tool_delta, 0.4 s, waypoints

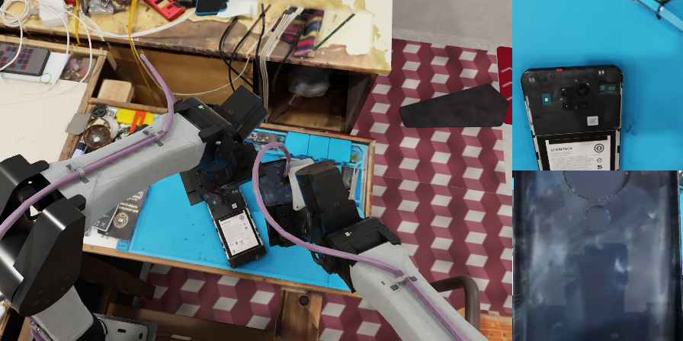R 59 700 205, -31 85 42, 94 20 29, 76. L -55 710 263, 8 100 5, 93 -9 37, 88. Camera 798, 0 93 38, 100 0 0

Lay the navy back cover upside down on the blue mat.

R476512521484497480495 L494485507509498499501
